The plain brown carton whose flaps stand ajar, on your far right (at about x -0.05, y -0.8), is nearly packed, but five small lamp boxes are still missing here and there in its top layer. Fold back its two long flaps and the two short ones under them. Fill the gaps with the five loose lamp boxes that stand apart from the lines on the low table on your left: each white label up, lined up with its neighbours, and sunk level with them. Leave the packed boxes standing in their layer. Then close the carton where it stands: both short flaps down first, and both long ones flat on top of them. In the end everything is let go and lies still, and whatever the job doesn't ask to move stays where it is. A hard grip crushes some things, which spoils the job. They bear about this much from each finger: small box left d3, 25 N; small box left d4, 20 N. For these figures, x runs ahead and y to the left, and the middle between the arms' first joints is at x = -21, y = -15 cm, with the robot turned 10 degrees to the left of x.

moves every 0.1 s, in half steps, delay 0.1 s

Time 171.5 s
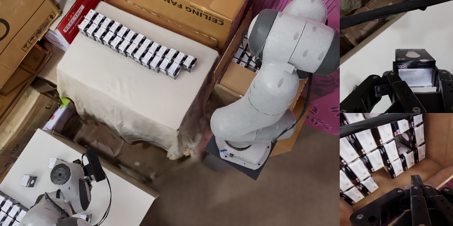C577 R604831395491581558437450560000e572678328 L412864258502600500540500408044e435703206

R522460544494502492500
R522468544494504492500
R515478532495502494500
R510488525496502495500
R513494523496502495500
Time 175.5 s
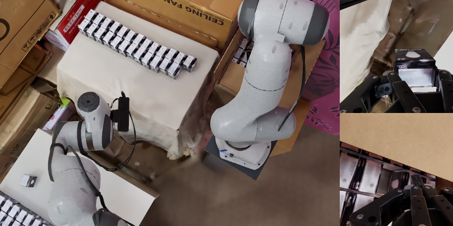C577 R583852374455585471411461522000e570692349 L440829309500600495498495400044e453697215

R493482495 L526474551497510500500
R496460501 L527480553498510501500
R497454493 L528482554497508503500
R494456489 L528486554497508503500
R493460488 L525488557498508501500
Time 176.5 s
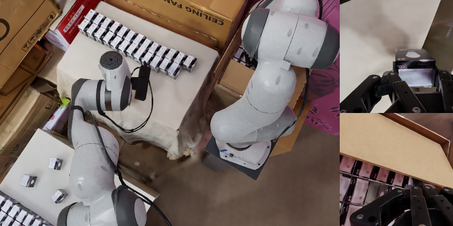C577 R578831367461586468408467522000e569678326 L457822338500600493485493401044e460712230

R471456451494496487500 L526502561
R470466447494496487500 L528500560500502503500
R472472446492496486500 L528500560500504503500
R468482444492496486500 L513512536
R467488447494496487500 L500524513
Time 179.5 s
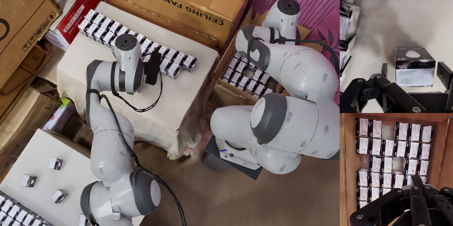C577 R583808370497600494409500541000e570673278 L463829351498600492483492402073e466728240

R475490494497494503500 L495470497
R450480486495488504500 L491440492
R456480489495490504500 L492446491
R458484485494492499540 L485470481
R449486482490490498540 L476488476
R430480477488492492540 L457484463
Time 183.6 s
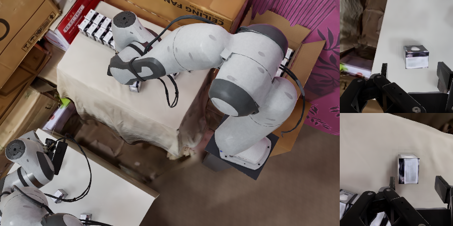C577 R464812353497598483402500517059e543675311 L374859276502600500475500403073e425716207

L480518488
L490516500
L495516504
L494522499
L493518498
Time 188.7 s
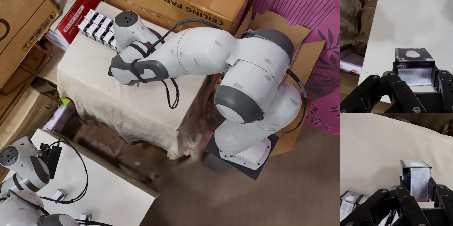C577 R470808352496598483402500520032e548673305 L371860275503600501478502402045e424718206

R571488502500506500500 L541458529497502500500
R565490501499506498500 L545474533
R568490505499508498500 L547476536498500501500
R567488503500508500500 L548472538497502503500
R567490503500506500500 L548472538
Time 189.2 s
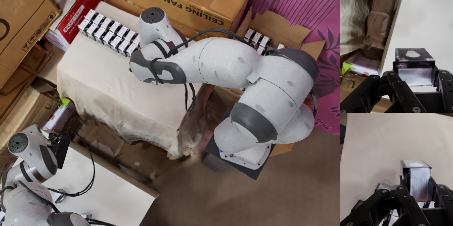C577 R486805353496598483404501526032e556671294 L382852283502600500476501403045e430711209

R567490503499506498500 L543474535
R567488503499506498500 L542476533497502500500
R568488505500506500500 L546474535
R569488503500506500500 L550472540497502500500
R569490503499508498500 L547472539
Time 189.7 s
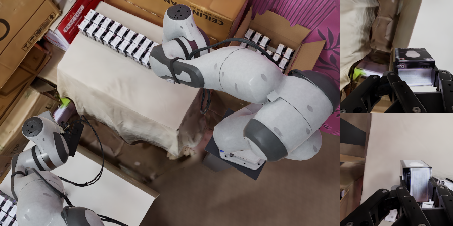C577 R504802353495598483405501533032e564672283 L394845294501600498474499403045e437707213

R569490506499508498500 L546474538498500501500
R569490506500506497500 L546474538498502501500
R569488503500504497500 L547474536
R568488505499504498500 L546472538497500500500
R569490506500506500500 L544472539497502500500
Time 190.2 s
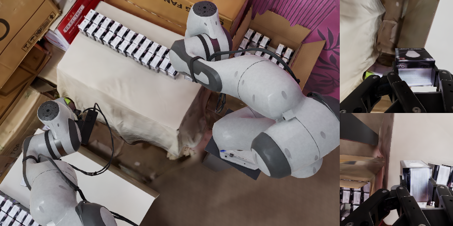C577 R522799355495598482408502539032e569674273 L407838304500600497472498404045e444704216

R570492508500506500500 L547474539
R571492505500506497500 L547474539497500500500
R569490506499506498500 L546474538496502501500
R569490506 L546472538
R569494506499504498500 L548474541
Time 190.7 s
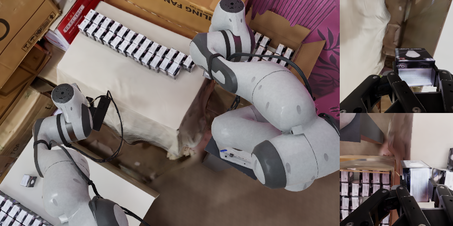C577 R542797356494598482410503544032e570677264 L420830315499600495469495405045e450704220

R567498507500506497500 L546474538497502500500
R566506511 L544476539
R564510513500502497500 L548478541
R561518515502502496500 L549484542500502500500
R557524516501502494500 L549484542
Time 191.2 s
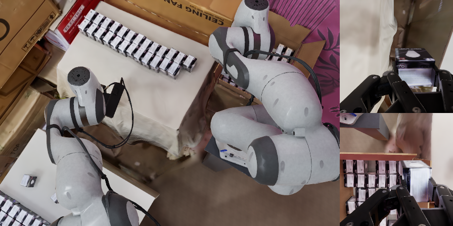C577 R557798359495598483412504548032e568677264 L432825325499600494468494405045e455705224

R557532516501502494500 L548488541497500500500
R556538519501500494500 L548490541
R554542523503498495500 L549494545
R553544521503498495500 L551496544498502501500
R553544521502500493500 L551500544
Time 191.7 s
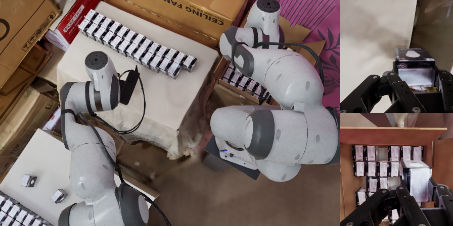C577 R571807363499599485413507548032e566673276 L445822336499600493467493406045e460710230

R553544521502500493500 L551502544
R553544524502498493500 L548502544
R553544521502500493500 L548500544
R548546521503500495500 L549500545
R542548523 L549500545
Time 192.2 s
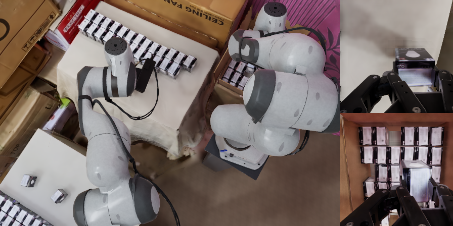C577 R584819368504599487413510549032e567671294 L458822347499600493466493406045e466718236

R524556524504498502500 L528502526
R513562526505500506500 L506500508
R502560519505500506500 L494498499
R500550516502500506500
R500540513504500505500 L507498499
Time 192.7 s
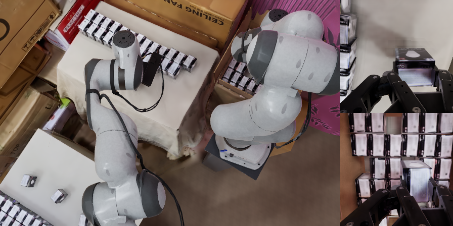C577 R589834373501600490413506549032e570674316 L463822351498600493466493406045e469724240

R499522508 L504500499
R500520503
R500518503
R503524503
R503522503
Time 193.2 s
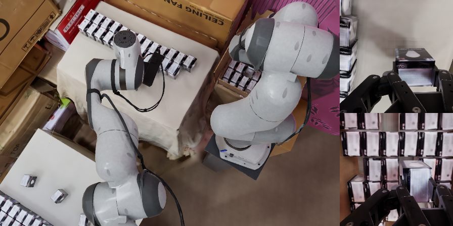C577 R588839374500600492413504549032e570676324 L463822351498600493466493406045e470724240

R503516503
R500514503
R501516504
R501516504
R503510503
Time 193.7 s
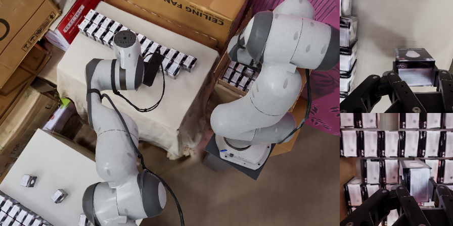C577 R589843374500600492413504549032e571678330 L463822351498600493466492406045e470724240

R501504502
hold
hold
R501508502 L500512500
R501516502 L500524500
R503524500 L500528503
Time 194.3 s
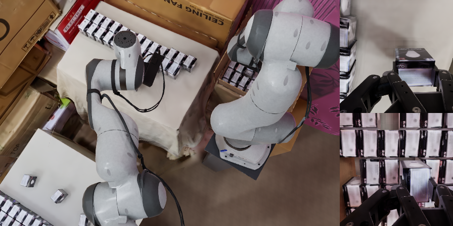C577 R589845374500600492413504549032e571680333 L463824351498600492466492406045e470725240

R501524502 L501526504
R501528502 L500516503
R501530502 L500514503
R501522502 L498510504
R503518503 L500506503
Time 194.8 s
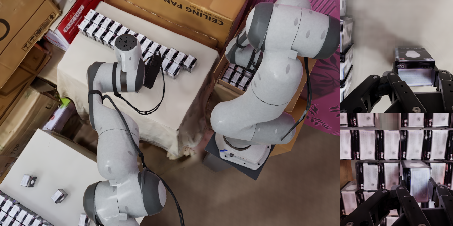C577 R589851374500600492413504549032e573684339 L463829351498600492466492406045e470727240

R500516503 L500500503
R501522502
R501520502
R503508503
R501508502
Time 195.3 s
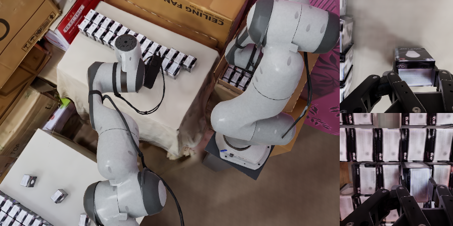C577 R589855374500600492413504549032e574687344 L463829351498600493466492406045e470727241

R501512502
R500518500
R501514502
R500506503500500500511 L501502502500502500528
R500500503498500501511 L501500502500502500528
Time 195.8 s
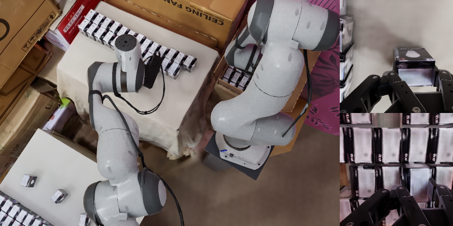C577 R589858374500600492413504549033e575689346 L463829351498600493466492406046e470727241

R500500500498500501508 L500500500500500500525
L500500500500500500515
L499500498498500501506
hold
hold
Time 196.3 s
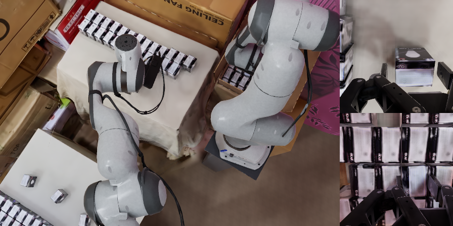C577 R589858374499600491413504549042e575688345 L463829351498600492466492406073e470727240

hold
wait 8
R498470501 L498470494
R498440501 L496438488
R496422498 L489434470500498497500
R494426492 L488456456
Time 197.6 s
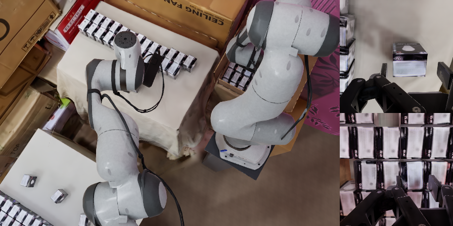C577 R589850374499600492413503549042e573684338 L462821350497600492466492406073e470723239

R493438485496500501500 L481490444
R488440482493498503500 L480498439500498497500
R483440473489498506500 L479496432
R480444465488498507500 L477496433
R479446461487498506500 L480498434503498497500
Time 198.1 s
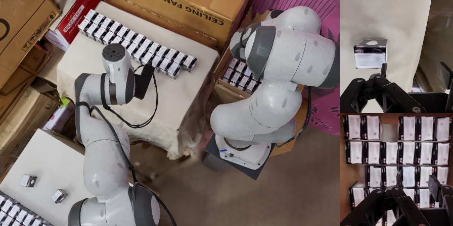C577 R586833369496599486412503548042e569674316 L456817336498600492468492406073e466707229

R477446462487498506500 L480498434
R476444463487496506500 L479500432
R474446464488496507500 L477502433500498497500
R471448470489498506500 L480506437
R467452475491498505500 L478508438502498496500
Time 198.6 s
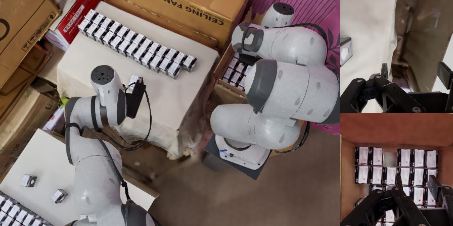C577 R579819360490596474411503545042e567671296 L449817319499600492470492405073e464695219

R458454483494498502518 L480512437
R453454486496498501518 L479516435502498499500
R450458492498498501515 L480520437502496499500
R448460496500498500505 L480522439
R443466499 L477524439502498496500
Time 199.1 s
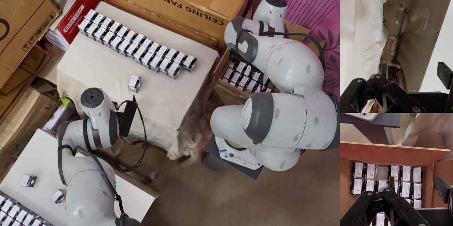C577 R567807356488594469410503543060e566672281 L443821303501600493472493404073e463689211

R440468499502498499500 L478526441
R439472500 L480526439502498499500
R438476499 L480524439502496499500
R435484499499498498500 L480524439
R435488499 L477524439503498497500
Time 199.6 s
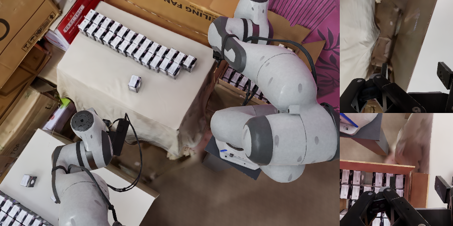C577 R549800355489595470409503540059e566674274 L435829286503600493475494403073e461686206

R433494497498500501500 L480526439502496499500
R432498498497500503500 L480526439
R432502498496498501500 L479524442500498497500
R430504502496498501500 L478524441
R430506502 L477524439503496497500
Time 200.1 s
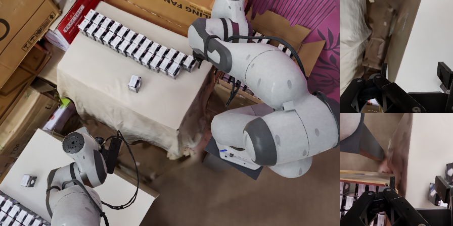C577 R531799354489594467408503539059e565673278 L429836271505600493477494403073e458685203

R432506501497500503500 L480524439
R430508499 L480526439502498499500
R430510502496500501500 L478524441
R431514504496498501500 L478526441502498499500
R433514505 L478528441502496499500
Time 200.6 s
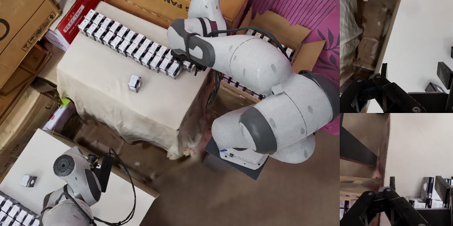C577 R515801354488593464407502538059e563671286 L424842257506600494480495402073e454685200

R433514505497500503500 L478528441
R430514502 L478526443502498499500
R430516505497498503500 L479526442502496499500
R431516504497498503500 L477528439
R431516504496500501500 L478528441502498499500
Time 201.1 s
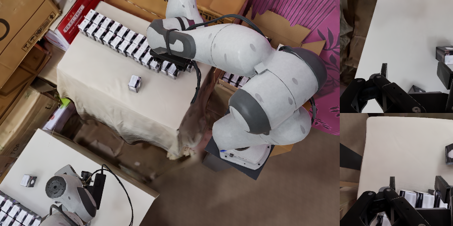C577 R497804354487591461407502536059e556671299 L417849241507600495483496401073e448687198

R431516504496500501500 L479528442502498499500
R428516504 L477526442502498499500
R430516505497498503500 L478526441502498499500
R431514504 L478526441502498499500
R431514504497500503500 L479526442502498499500
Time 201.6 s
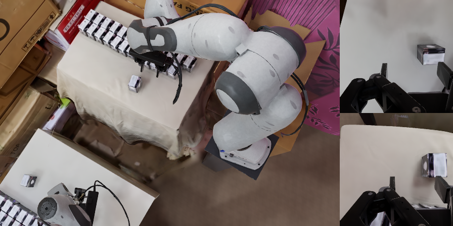C577 R479808354486590458406501535059e549673311 L411857226508600495486497401073e441691195

R458510503 L488516466
R467508503498500501500 L492514473502498499500
R467508503498500501500 L493514475
R457510504 L488518466
R470510504497500500500 L491514476
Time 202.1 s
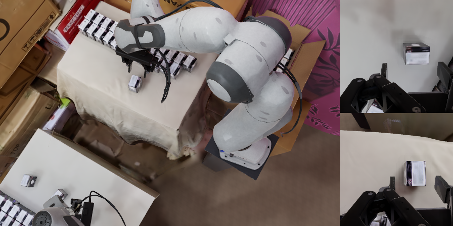C577 R467811354485589456406501534059e544676318 L407861216509599496488497401073e435694192

R490502503 L497512490
L499516496
L497518493
L499516493
L499512493500498500500
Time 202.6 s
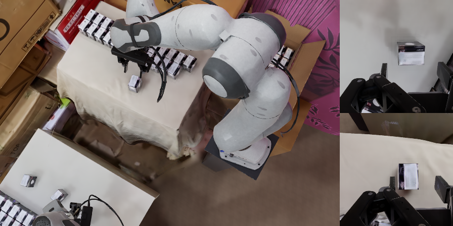C577 R464811354485588455406501534059e542678320 L406865213510599496488498401073e431697192

L499512493
L498514494
L499510496
hold
hold
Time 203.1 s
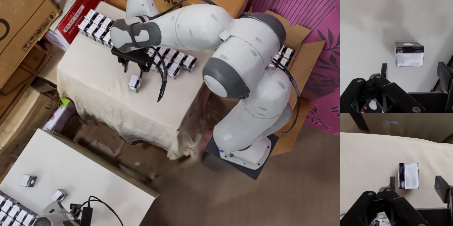C577 R464811354485588455406501534059e542678321 L405868212510599496489497401073e429701193

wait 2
R499528493 L506524498
R499556483500502500500 L510550497500504500500
R495570481 L506564498
R493560485 L500558500
R494538492 L497536500
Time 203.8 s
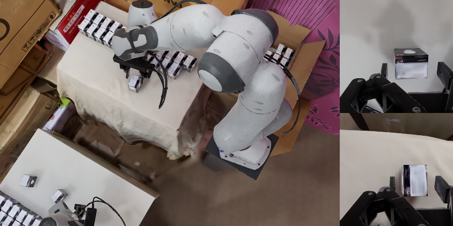C577 R465822351485588455406502535059e539680325 L407878211510599496487498401073e424708196

R494532492 L500526500
R495518497501502502473 L500514500500500500472
R494506499501502502473 L498506501500500500472
R498498501498500501476 L498500501500500500476
R499498498498500501486 L500500500500500500486
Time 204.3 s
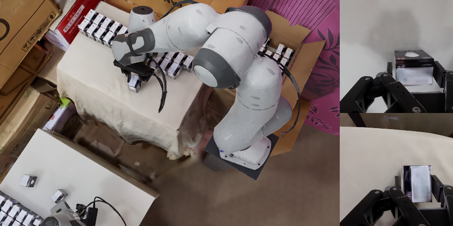C577 R464827350485588456407501536036e537682328 L407882211510599496487498401049e422713197

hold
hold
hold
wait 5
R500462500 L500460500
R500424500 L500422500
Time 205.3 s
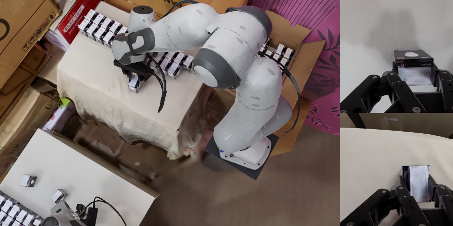C577 R464826350484588456407501536032e537681326 L407882211510599496487498401045e423711197

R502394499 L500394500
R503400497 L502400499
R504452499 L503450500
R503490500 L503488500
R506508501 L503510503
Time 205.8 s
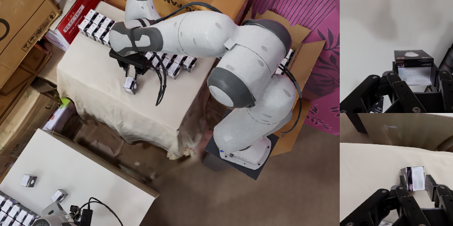C577 R463807350483588456407500536032e544675315 L407862211510599496487497401045e433694189

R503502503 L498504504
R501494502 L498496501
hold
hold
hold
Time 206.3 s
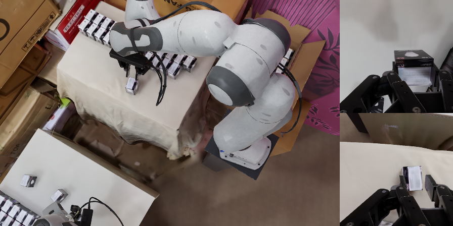C577 R464807350484588456407501536032e545675314 L407863211510599496487498401045e434694190

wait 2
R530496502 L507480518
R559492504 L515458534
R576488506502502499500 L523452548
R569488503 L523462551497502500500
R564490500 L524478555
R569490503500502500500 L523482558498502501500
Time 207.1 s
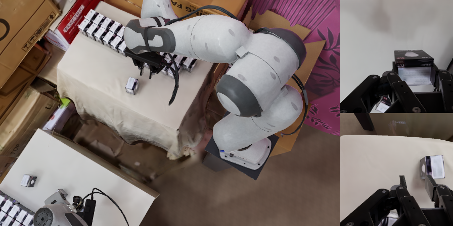C577 R479805351485589456407502537032e550673308 L411854222509599496485498401045e442689191

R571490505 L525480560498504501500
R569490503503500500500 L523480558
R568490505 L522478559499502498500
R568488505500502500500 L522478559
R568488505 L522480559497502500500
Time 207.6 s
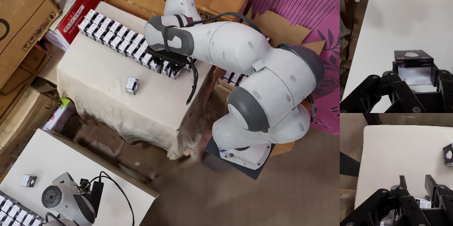C577 R497803352484589458408502539032e557671298 L418849238509599495482497402045e448686195

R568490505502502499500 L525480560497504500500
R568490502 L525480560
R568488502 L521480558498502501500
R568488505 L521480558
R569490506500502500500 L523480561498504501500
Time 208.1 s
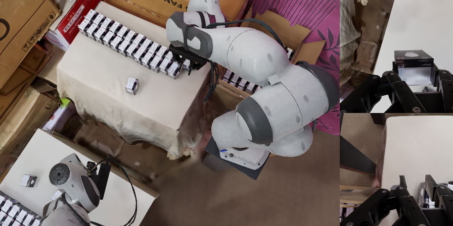C577 R516800353485590458408503540032e562671290 L424843254509599494479496402045e454685199

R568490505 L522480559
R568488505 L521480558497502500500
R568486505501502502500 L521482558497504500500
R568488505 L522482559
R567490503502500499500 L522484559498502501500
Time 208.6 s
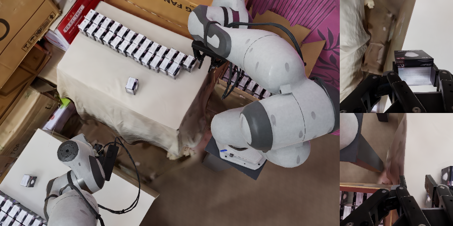C577 R534797355484590459409503542032e564672283 L431837270508599493475496403045e457686203

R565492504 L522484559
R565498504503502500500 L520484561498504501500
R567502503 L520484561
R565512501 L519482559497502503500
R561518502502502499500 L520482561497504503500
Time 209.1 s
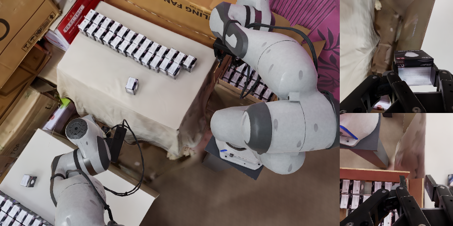C577 R552796356484591461410503544032e565672280 L437832286508599493473496404045e460688207

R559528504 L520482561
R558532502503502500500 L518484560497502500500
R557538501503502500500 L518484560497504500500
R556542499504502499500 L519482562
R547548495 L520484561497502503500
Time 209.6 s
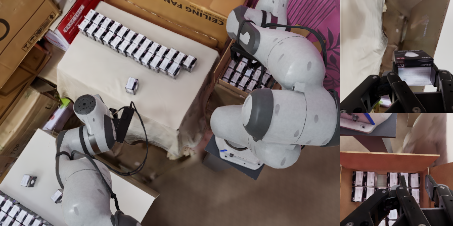C577 R568804356484592463411504546032e566671285 L444827302508599492469495405045e461692213

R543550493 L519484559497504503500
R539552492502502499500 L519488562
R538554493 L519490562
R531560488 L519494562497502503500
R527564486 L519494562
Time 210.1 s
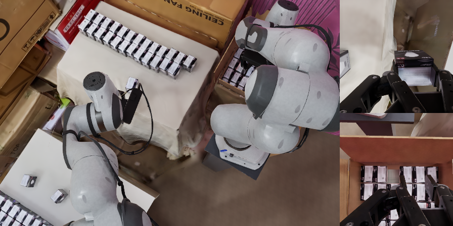C577 R578817353485592464412504548032e568671295 L451822318507599491467494406045e463698221

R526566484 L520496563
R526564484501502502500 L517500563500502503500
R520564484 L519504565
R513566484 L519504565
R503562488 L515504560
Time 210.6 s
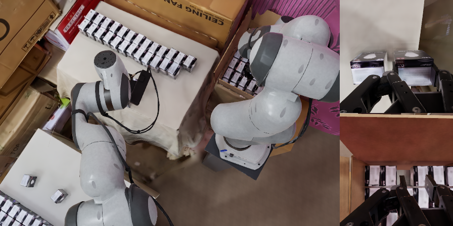C577 R585834348484592464413504549032e571673313 L458821334507599491465494407045e465708230

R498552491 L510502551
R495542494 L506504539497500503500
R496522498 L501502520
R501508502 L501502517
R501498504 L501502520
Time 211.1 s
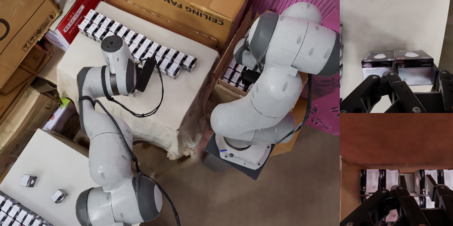C577 R584844346484592464413504548032e572678327 L462822345507599489464493407045e467719237

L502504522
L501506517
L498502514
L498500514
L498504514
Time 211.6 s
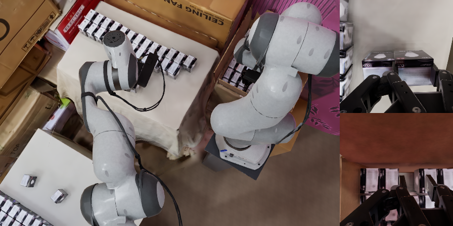C577 R584844346484592465413503548032e572677327 L463821349507599490464493407045e469724239

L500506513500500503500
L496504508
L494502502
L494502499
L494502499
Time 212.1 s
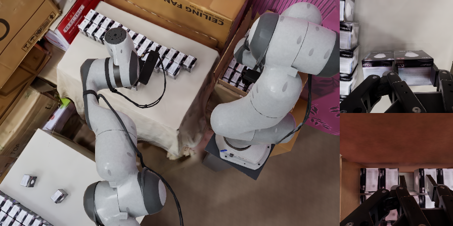C577 R584844346484592465413503549032e572677327 L464822351507599490464493407045e470728241

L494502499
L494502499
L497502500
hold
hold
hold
